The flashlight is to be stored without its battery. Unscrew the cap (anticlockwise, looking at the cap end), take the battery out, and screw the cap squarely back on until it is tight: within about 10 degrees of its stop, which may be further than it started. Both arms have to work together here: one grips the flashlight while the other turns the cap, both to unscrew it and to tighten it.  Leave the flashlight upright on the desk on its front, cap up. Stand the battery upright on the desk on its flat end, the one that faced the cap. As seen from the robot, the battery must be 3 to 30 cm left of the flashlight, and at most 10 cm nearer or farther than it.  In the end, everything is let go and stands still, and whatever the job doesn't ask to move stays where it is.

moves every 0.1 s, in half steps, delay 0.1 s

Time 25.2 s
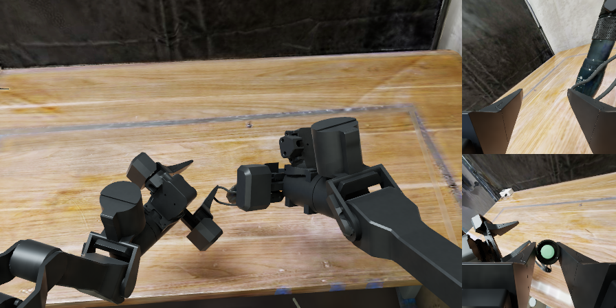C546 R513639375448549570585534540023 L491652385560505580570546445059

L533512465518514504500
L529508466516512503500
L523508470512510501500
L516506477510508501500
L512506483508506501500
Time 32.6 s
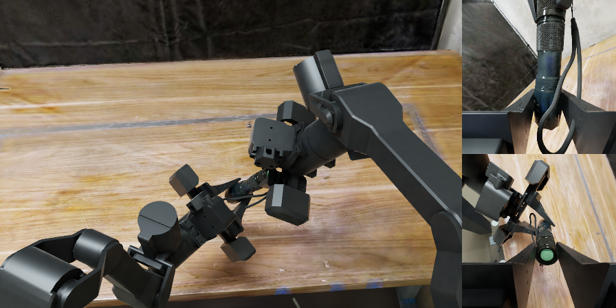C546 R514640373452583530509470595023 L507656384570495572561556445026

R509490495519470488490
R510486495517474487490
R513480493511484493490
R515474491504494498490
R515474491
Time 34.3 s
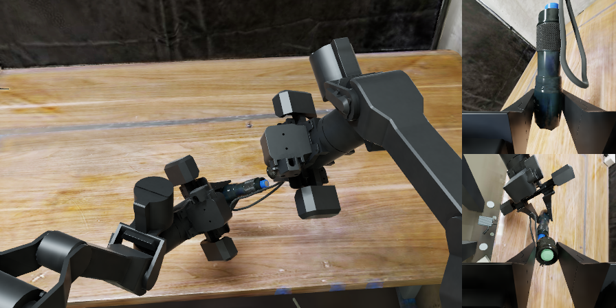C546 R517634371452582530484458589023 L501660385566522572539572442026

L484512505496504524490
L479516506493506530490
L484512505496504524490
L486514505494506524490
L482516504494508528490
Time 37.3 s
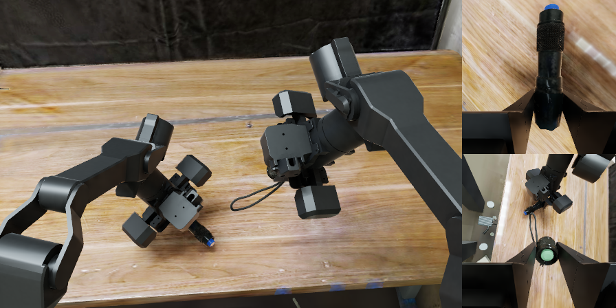C546 R517634371452582530484458589023 L478686390530591527432540439026

L502500500536502523490
L505490494537504517490
L507478495537506513490
L507486495523504508490
L505486492521504508490
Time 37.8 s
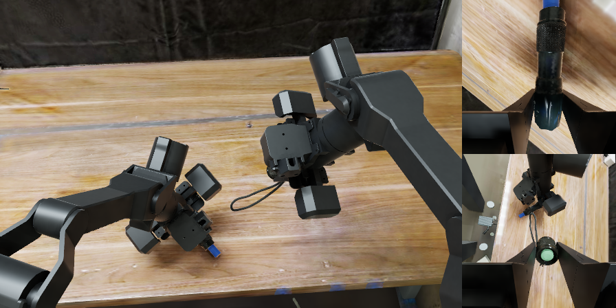C546 R517634371452582530484458589023 L479683390519582553424547455026

L507480491527506510490
L509484491523506510490
L511482491523508510490
L509480489527508510490
L509484491523508510490
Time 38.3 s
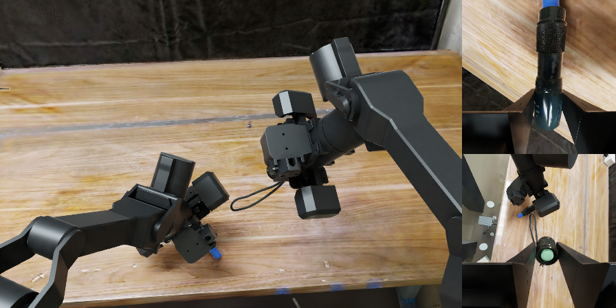C546 R517634371452582530484458589023 L481678388517571568418549469026

L509484491523508510490
L509482489529508513490
L509488491523506510490
L511486489523508510490
L513484487527510512490
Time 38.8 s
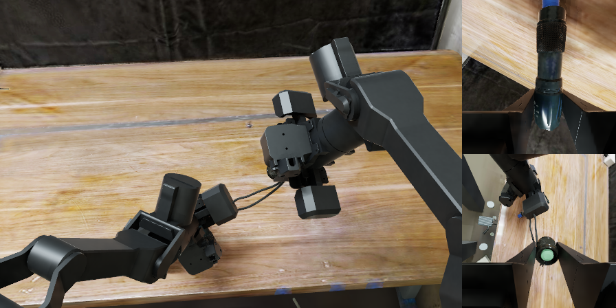C546 R517634371452582530484458589023 L484674386517556581413546486026

L511488489521508512490
L511488489521508512490
L513486485527510512490
L513488489523508510490
L511492489519508510490
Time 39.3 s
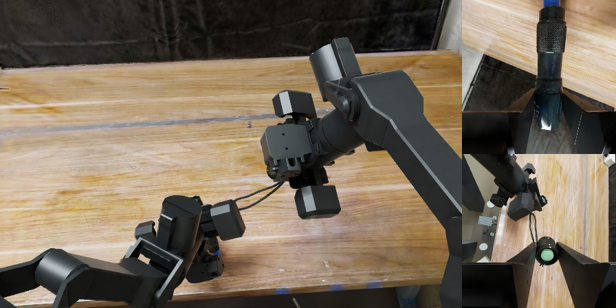C546 R517634371452582530484458589023 L487670383520539590408539503026

L511494487519510512490
L513492485521510514490
L511492489519508512490
L511496489517508512490
L511496489517508510490
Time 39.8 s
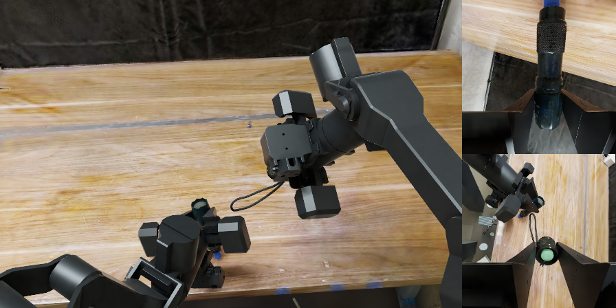C546 R517634371452582530484458589023 L490668380524526594406529516026

L511496489513508509490
L507498493508506505490
L507500495507506507490
L507500493509506507490
L507498493511506507490
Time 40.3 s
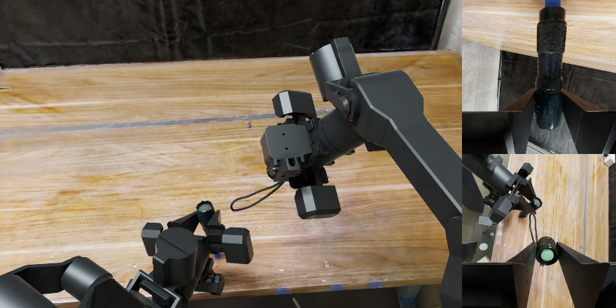C546 R517634371452582530484458589023 L492667378528518594405521524026

L507498495509506507490
L507500493509506507490
L509500493509506507490
L505500494506504505490
L504500496505504507490
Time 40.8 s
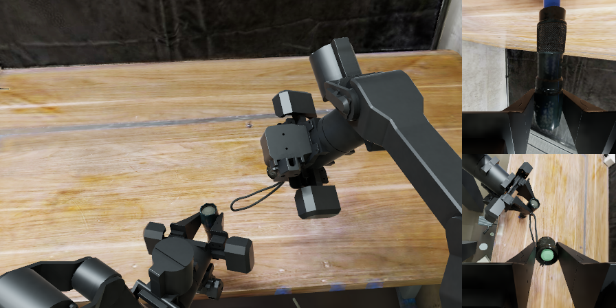C546 R517634371452582530484458589023 L494666377532512594406514530026

L507502493507506509490
L507500493509506509490
L507502493507506509490
L507500493509506509490
L507500493509508509490
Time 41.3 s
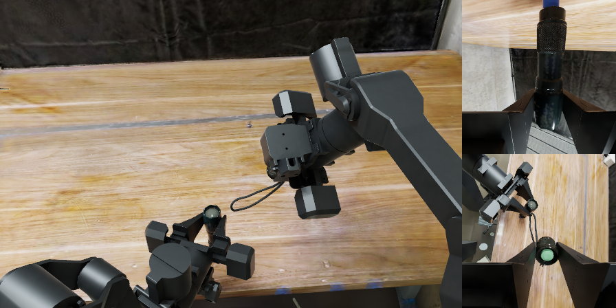C546 R517634371452582530484458589023 L495666375536508593407505535026

L504500496506504505490
L502502496
hold
hold
hold
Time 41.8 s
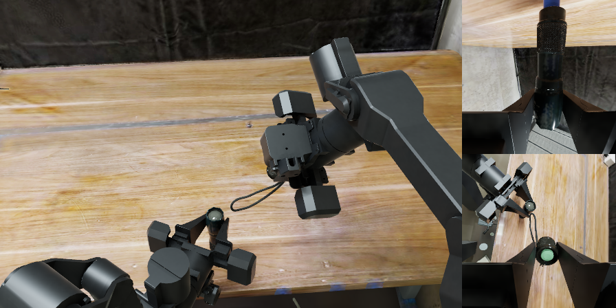C546 R517634371452582530484458589023 L496666375538506592408501538026

hold
L502492502498500502490
L502480504496500504490
L502472504
L502470500
L502474500498500502490
L502472500
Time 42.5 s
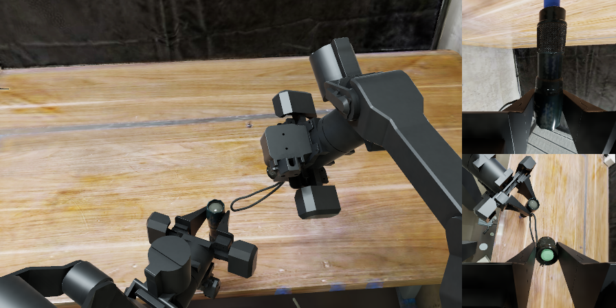C546 R517634371452582530484458589023 L496661375538509592408500538026

L500472500
L500470500
L502478500
L500482500
L500476500
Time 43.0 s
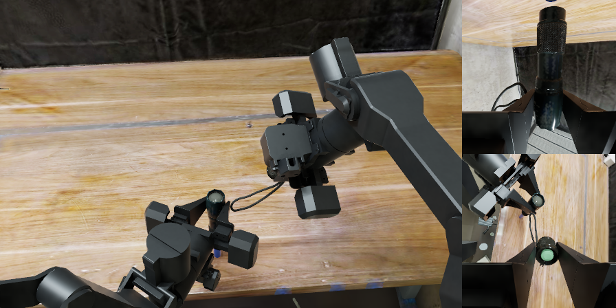C546 R517634371452582530484458589023 L497655375538510592408500538026

L500470500
L500480500
L500492502484498456490
L500498502466494413490
L500496500456492390490
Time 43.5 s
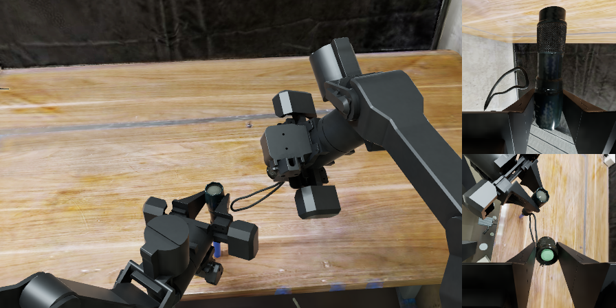C546 R517634371452582530484458589023 L496650375538509592409519536026

L500498500454492391490
L500498500455494392490
L500496502455492392490
L500498502455492392490
L500498502455492392490
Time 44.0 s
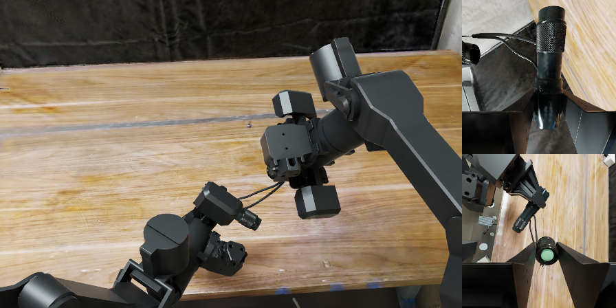C546 R517634371452582530484458589023 L496650375538509592466594505026

L506502505469500421490
L513506509482508450490
L517508514489512467490
L517508512487514465490
L515508511487512467490
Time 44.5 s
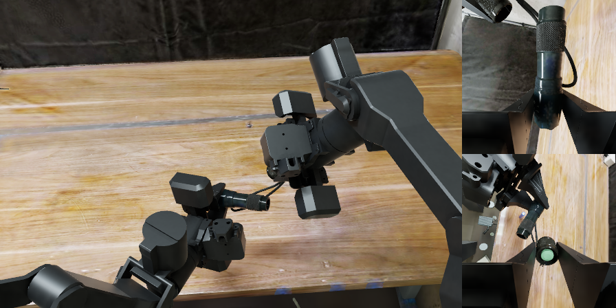C546 R517634371452582530484458589023 L498651377544507589520596482026

L517508512487512467490
L509504509492508479490
L509504507491508483490
L511506509490508481490
L511506509490508479490
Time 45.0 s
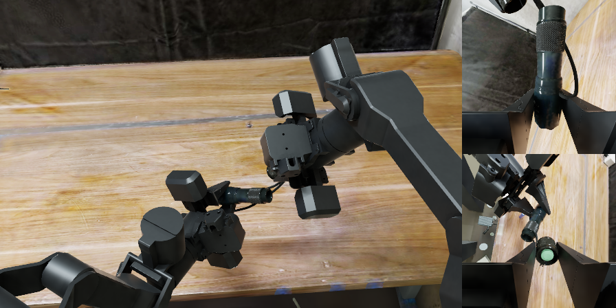C546 R517634371452582530484458589023 L501653379552505585539588471026

L509504509492508481490
L509504507491510483490
L510504505489508483490
L508504505491506485490
L508504505493506487490
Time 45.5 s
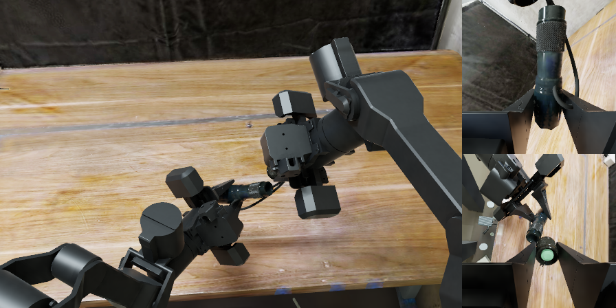C546 R517634371452582530484458589023 L504654381559503581550577461026

L507504507493506487490
L507504507493506487490
L507504507493506487490
L508502505493506487490
L508504503491508489490
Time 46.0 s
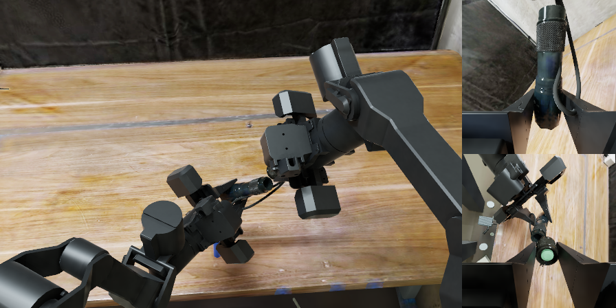C546 R517634371452582530484458589023 L505655383562501578556569454026

L508504505491508489490
L507502507493508487490
L507504507493506487490
L508502505493506489490
L504502502495504493490
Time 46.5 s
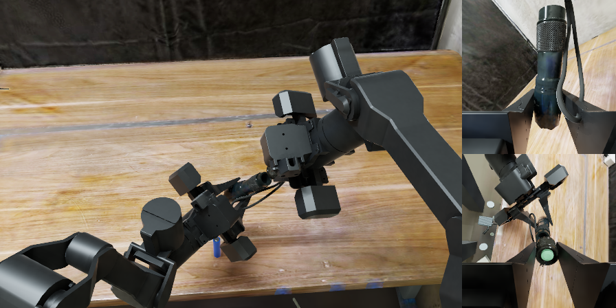C546 R517634371452582530484458589023 L507656384567500575560559446026

hold
hold
hold
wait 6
R496506502494508501490
R490512503491514505490
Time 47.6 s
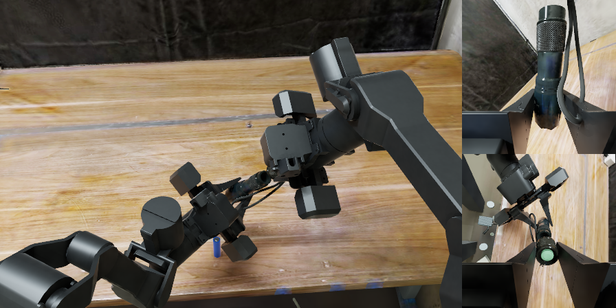C546 R517634371452582530484458589023 L507656384568500574561557445026

R490514503489518507490
R494512503491512505490
R496508504494512503490
R496510504491514505490
R496510504491514505490
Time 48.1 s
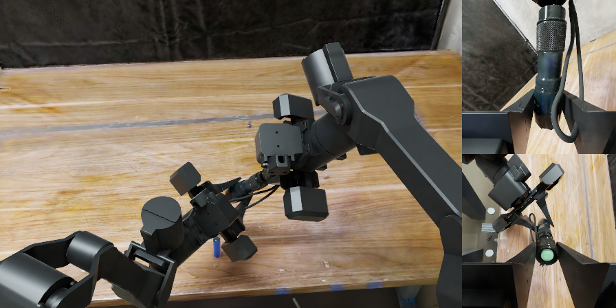C546 R515636372453583530496464593023 L507656384568500574561557445026

R496510504491512505490
R498508504494508503490
R496508502496508504490
R496508504496508504490
R496508504494510503490
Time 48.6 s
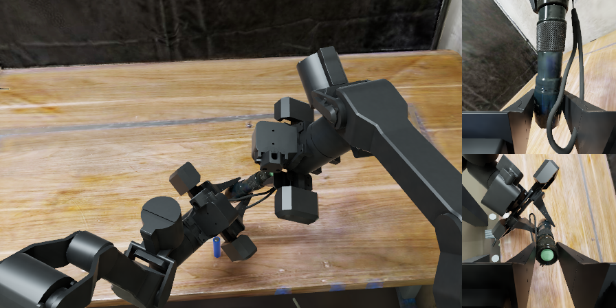C546 R514638373452582530506469595023 L507656384567500574561557445026

R498506502496508504490
R496508502496508504490
R496510504494510503490
R496510504492510503490
R498506502494508501490
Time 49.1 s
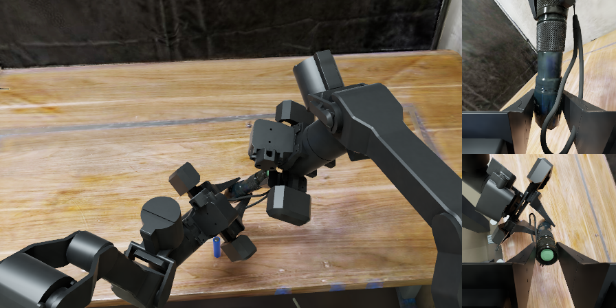C546 R513640373452582531515473595023 L507656384567500574561557445026

R498504502476538516490
R498502502455572530490
R498502500444592539490
R498502502444592539490
R500502502444590537490
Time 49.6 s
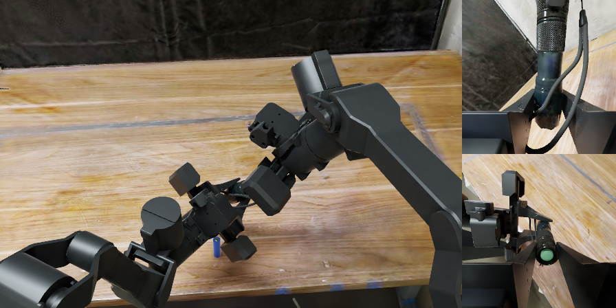C546 R513640374452582531562507578023 L507656384567500574561557445026

R500502500442590537490
R498502500442590539490
R498502502444590539490
R500502502466554523490
R500504500487518507490
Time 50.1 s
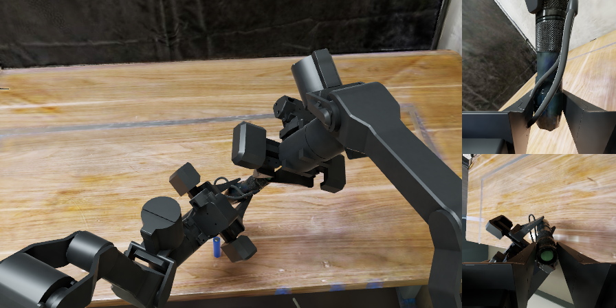C546 R513640374452582531587550503023 L507656384568500574561557444026

hold
R500504500
hold
R502504500
hold
L500498500500500500540
R500504500 L500500500500500500540
L500500500500500500540
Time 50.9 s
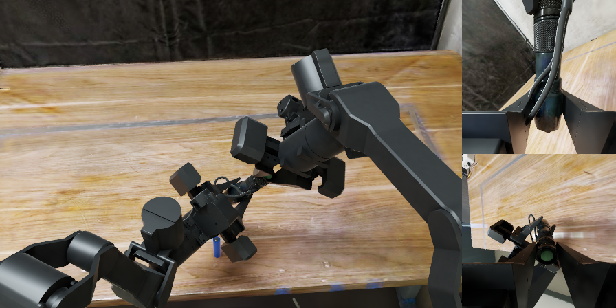C546 R513640374452582531586551498023 L507657384567501574561557444028

L500502500500500500521
R500496500 L500506500
R500496500 L500506500
hold
hold
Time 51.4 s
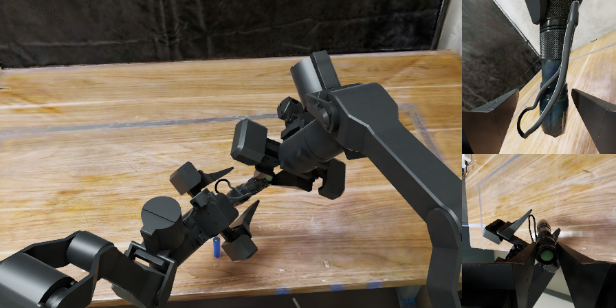C546 R513641374453583530586550498023 L507656384568499574561557445069

R509502507498504500490 L491502491494498499500
R519504512498508498490 L483502482490498497500
R519504512498508498490 L485500487492498497500
R520512506487514493490 L485502487490496499500
R520518502477518488490 L482500482488496499500
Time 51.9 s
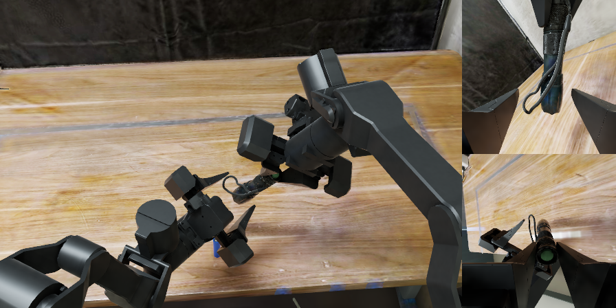C546 R516641376455584531587549493023 L505656381567502574562554442069

R516514499483514488490 L485502487492498497500
R514516497485514489490 L485500487492498497500
R512522495481516486490 L483498484490496497500
R512520495483514488490 L485500487490496497500
R510522495485510489490 L483502488490496497500
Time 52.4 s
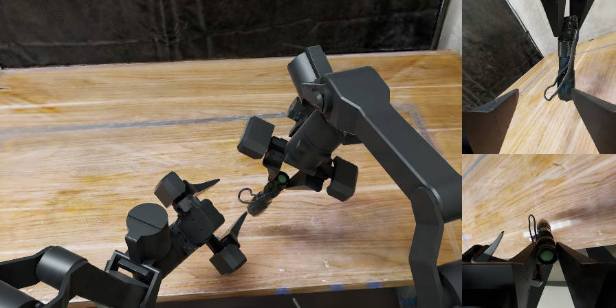C546 R520645375467592523589538476023 L501656378565507575564548440069

R513524493485512487490 L481500484490496497500
R509522493487510489490 L485500489492496497500
R509522493487510489490 L483500488490496497500
R507526493487510489490 L479498486488496497500
R507522493489508489490 L483500486490496497500
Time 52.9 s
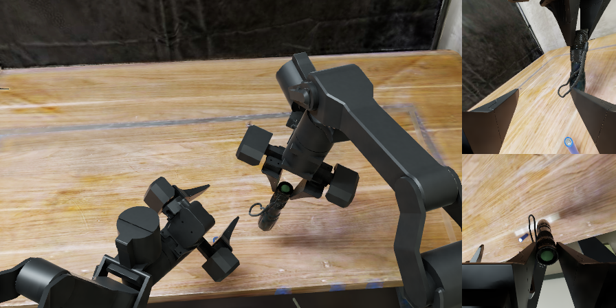C546 R522651373479597513590525464023 L497656374563512577567541438069

R507522493489508487490 L485500487490496497500
R505526494487508487490 L481498486488494497500
R505522494489506489490 L483500488490496497500
R505522494491506489490 L481500488490496497500
R505524494491508487490 L479498486488494495500
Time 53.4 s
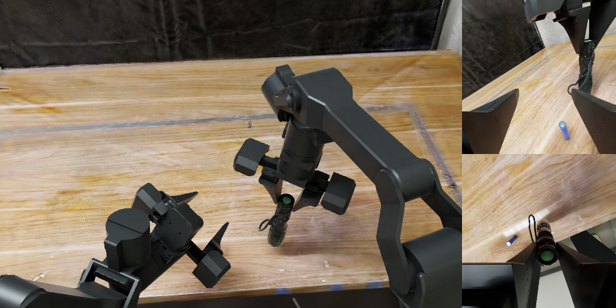C546 R523656372490599505590511457023 L492656371560518578571534438069

R503524494491506489490 L483498490490494497500
R502524496493504489490 L483500490490494497500
R504528498493504489490 L477498488488492497500
R502522498495504491490 L481498490490494497500
R502516498496502496490 L492500497
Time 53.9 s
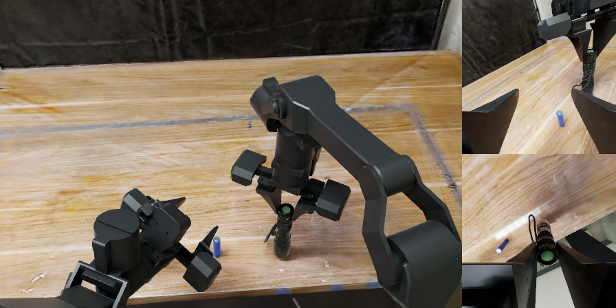C546 R524662371499600499588500453023 L488656368556524579575525439069

R502514498
R500512498
R500506500
R500502500500500500533
R500502500500500500533
